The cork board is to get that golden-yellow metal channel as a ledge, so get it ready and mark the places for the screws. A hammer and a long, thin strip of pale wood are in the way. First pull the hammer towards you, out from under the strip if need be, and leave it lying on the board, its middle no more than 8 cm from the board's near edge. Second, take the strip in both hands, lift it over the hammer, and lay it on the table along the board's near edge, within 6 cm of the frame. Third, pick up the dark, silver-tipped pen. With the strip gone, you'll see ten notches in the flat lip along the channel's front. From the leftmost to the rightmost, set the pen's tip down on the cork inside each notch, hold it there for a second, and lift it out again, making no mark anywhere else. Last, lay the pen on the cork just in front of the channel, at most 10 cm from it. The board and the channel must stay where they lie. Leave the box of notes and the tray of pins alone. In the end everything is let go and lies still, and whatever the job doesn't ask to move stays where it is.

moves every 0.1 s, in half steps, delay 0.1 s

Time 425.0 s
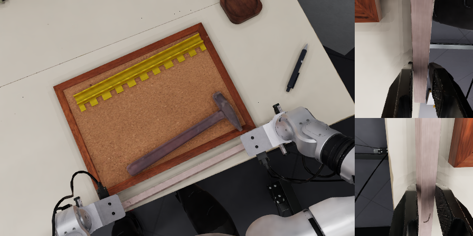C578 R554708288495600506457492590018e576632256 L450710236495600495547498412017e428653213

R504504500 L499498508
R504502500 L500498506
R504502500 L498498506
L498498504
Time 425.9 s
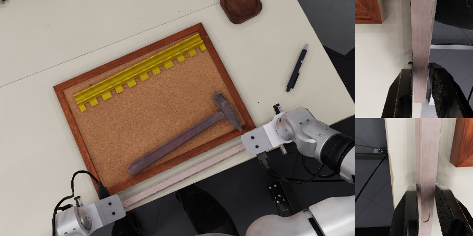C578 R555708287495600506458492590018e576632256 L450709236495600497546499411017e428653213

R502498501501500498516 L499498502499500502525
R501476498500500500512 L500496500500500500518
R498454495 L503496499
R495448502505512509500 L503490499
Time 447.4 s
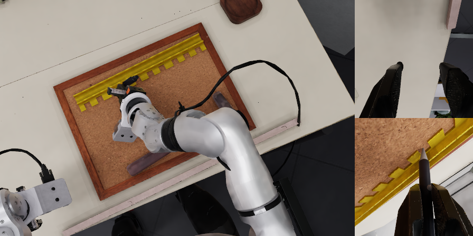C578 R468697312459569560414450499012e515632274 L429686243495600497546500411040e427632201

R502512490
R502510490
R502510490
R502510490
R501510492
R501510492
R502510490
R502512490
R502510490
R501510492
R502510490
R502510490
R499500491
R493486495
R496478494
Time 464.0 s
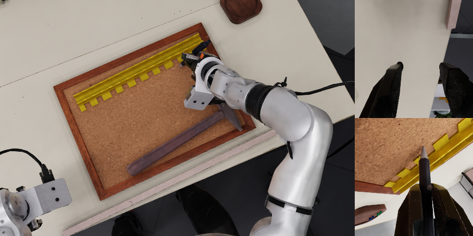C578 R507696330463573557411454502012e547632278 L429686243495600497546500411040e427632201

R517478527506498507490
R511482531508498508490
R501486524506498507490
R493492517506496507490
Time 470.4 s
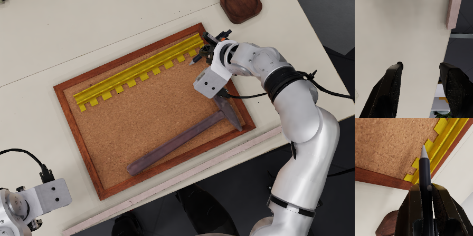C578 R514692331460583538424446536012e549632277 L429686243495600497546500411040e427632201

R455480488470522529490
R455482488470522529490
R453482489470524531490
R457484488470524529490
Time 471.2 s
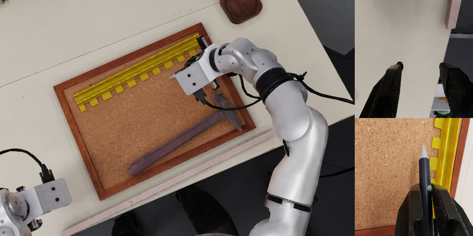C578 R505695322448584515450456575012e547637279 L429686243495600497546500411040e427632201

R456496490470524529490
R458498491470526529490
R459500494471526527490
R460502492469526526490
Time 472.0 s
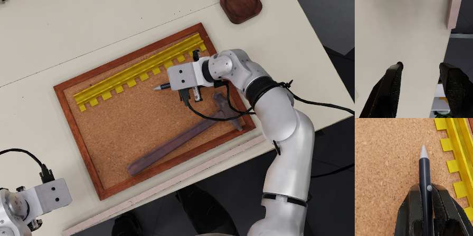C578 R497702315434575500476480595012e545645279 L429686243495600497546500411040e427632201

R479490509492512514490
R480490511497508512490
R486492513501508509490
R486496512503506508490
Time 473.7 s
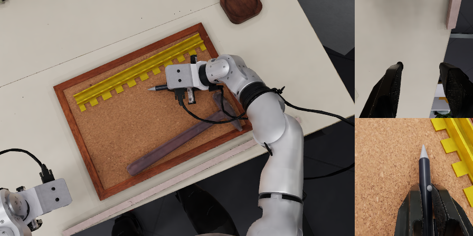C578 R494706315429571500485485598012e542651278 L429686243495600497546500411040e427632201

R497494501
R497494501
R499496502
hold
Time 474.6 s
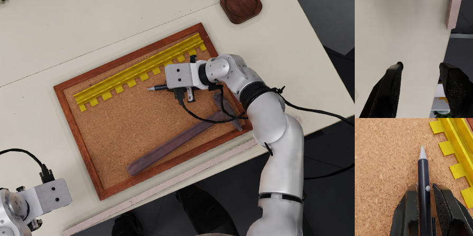C578 R494705316429570501485484598025e543650278 L429686243495600497546500411040e427632201

R506460496
R525434497
R533424490
R537430490
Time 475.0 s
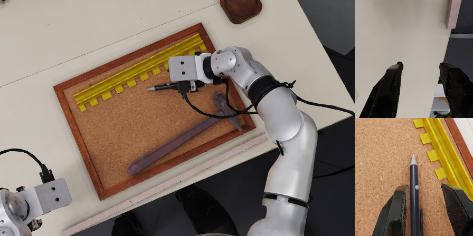C578 R496695317428569503487482597036e547644279 L429686243495600497546500411040e427632201

R527450483495496496500
R516478487497496497500
R508496490
R500506494
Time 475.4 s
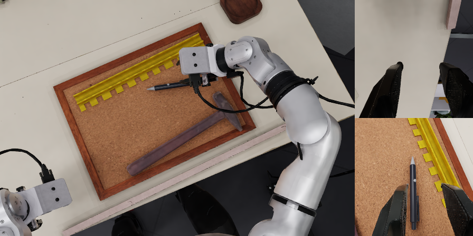C578 R501685316428569501486483598036e552636277 L429686243495600497546500411040e427632201

R502506496
R503506497
R503506499
R501504498
R501504498
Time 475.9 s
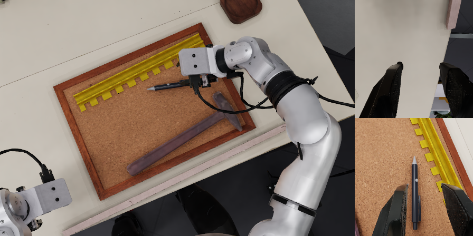C578 R501685316428570501485483597036e552636277 L429686243495600497546500411040e427632201

hold
hold
hold
hold
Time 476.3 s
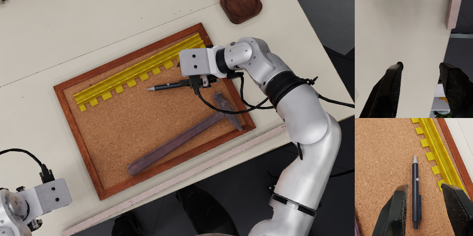C578 R501686316429570500485484597036e552636277 L429686243495600497546500411040e427632201

hold
hold
hold
hold
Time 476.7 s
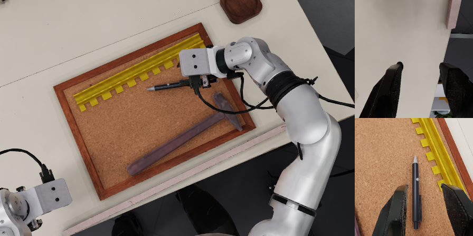C578 R501686316429570500485484597036e552636277 L429686243495600497546500411040e427632201

hold
hold
hold
hold
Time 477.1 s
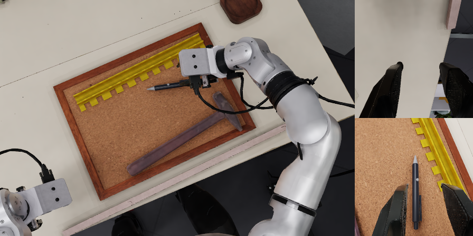C578 R501686316429570500485484597036e552636277 L429686243495600497546500411040e427632201

hold
hold
hold
hold
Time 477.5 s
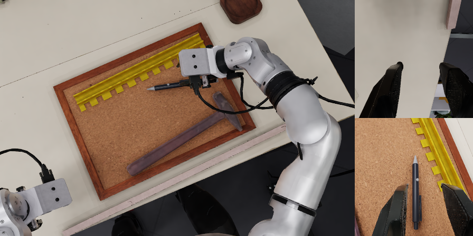C578 R501686316429570500485484597036e552636277 L429686243495600497546500411040e427632201

done
